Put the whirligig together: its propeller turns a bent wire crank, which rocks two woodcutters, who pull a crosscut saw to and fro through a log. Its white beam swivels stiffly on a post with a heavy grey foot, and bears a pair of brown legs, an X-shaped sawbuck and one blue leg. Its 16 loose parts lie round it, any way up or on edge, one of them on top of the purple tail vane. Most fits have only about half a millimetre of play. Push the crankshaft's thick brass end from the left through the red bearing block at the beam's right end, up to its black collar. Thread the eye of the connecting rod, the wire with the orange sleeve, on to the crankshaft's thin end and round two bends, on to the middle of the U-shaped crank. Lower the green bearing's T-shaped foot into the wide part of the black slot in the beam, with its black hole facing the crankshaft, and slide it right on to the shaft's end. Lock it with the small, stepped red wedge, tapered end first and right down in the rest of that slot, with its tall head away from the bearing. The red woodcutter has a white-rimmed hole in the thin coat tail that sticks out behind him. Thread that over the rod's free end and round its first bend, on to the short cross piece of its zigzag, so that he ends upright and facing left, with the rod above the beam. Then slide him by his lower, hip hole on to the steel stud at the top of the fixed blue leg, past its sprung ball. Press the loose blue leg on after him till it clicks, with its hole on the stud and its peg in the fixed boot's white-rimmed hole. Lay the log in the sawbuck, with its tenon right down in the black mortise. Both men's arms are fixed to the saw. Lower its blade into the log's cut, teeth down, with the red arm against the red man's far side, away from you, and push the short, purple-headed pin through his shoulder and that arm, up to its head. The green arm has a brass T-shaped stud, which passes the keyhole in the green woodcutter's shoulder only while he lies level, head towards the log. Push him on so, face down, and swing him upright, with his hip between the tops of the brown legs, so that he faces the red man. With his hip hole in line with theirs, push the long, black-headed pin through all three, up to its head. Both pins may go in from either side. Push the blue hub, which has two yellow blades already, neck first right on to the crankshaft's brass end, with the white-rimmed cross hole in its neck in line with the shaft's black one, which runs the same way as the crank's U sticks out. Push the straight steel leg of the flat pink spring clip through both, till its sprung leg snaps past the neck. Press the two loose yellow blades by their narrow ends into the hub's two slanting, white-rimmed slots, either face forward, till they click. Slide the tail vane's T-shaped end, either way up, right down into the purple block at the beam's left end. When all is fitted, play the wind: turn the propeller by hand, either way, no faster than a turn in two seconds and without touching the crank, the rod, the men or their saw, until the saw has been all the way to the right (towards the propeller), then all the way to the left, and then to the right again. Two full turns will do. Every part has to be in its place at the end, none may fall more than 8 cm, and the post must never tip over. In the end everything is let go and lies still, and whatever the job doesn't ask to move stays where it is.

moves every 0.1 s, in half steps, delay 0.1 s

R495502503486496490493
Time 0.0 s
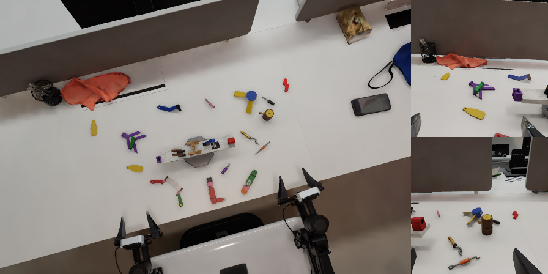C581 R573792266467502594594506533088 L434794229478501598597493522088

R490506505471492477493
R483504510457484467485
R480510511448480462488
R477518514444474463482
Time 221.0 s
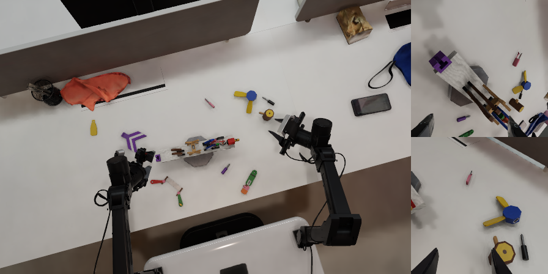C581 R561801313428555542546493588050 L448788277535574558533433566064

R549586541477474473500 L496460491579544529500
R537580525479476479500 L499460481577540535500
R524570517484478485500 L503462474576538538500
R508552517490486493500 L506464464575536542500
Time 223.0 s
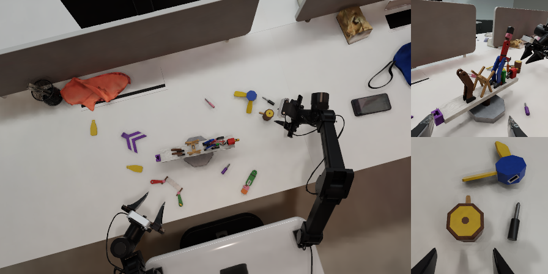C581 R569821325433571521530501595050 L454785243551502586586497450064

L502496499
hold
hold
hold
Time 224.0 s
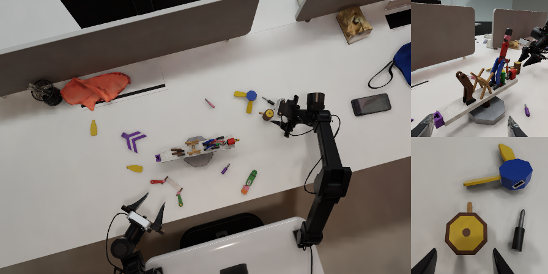C581 R565824325432570520529500596050 L455785243551502586586498449064

R488518507
R493514504
R495514503
R495516503
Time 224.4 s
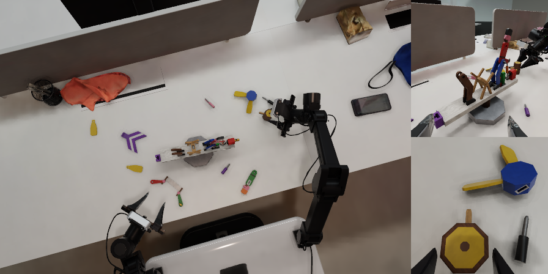C581 R563826326432570521529500596050 L455785243551502586586498449064

R495516503
R493516504
R495516505
R495514503
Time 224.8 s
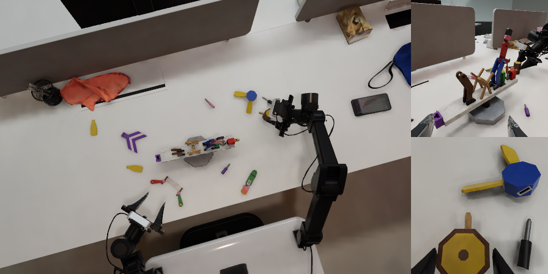C581 R561828327431570521529500596050 L455785243551502586586498449064

R499510502
R503508503
R504508501
R504506501
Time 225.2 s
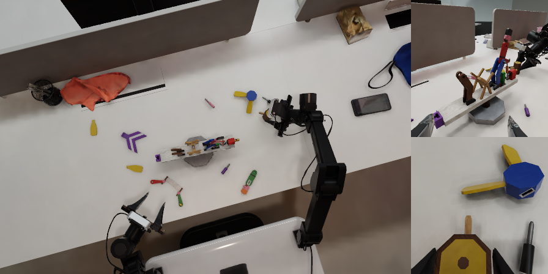C581 R561829327431570520529500596050 L455785243551502586586498449064

R503506503
R502504501
hold
hold
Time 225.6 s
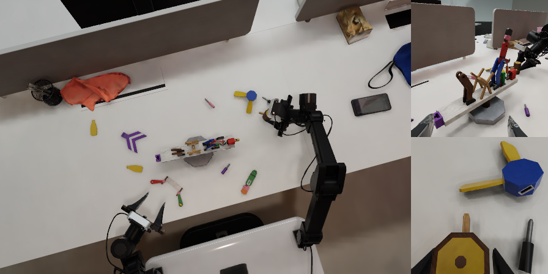C581 R561830327433571521530500595050 L455785243551502586586498449064

hold
hold
R500498500502498501460
R502498501502500501460
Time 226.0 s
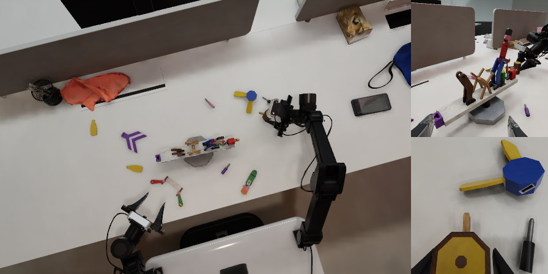C581 R561830327433571521530500595038 L455785243551502586586498449064

R500498500500500500462
R500498500500500500465
R500498500500498500465
R500500500500498500465
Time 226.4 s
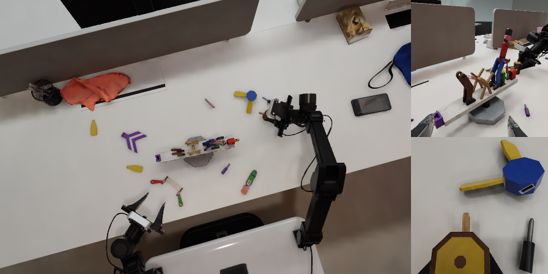C581 R561830327433571521530500595036 L455785243551502586586498449064

hold
hold
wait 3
R500480500
R500462500
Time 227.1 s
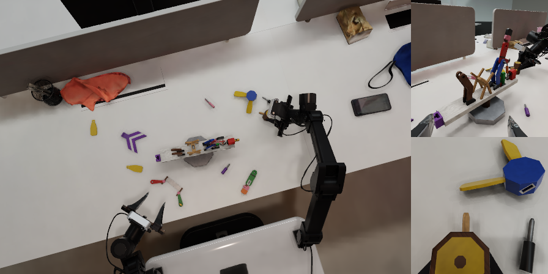C581 R561829327433571520530501596036 L455785243551502586586498449064

R500454500
R500452500
R498468499
R499482498
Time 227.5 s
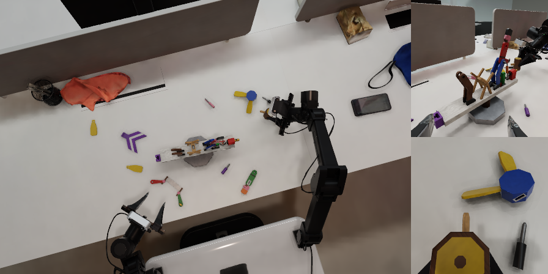C581 R561823327433571520529501596036 L455785243551502586586498449064

R501490498
R500490500
R500490500
R498490499
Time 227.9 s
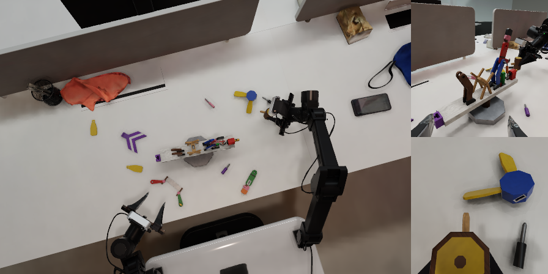C581 R561823327433571520529501596036 L455785243551502586586498449064

R498492499
R500496500
hold
hold
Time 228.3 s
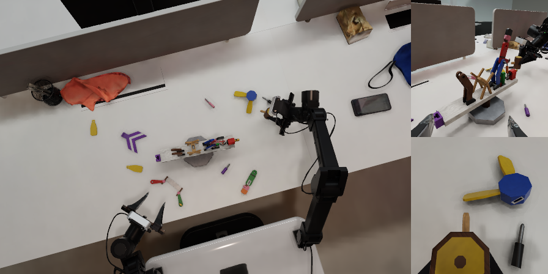C581 R561822327433571520529501596036 L455785243551502586586498449064

R518500482
R538498463
R563498433
R576498409501500498490
R574502388
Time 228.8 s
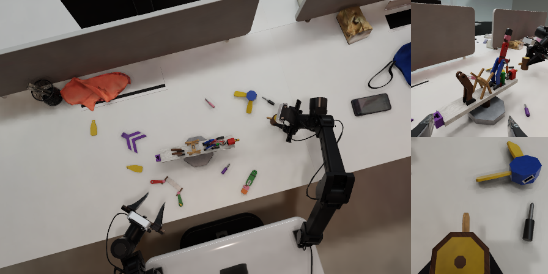C581 R572821315433572520530501595036 L455785243551502586586498449064

R564504377502496499490
R510510401507476483490
R460516430513456468490
R424518460519440456490
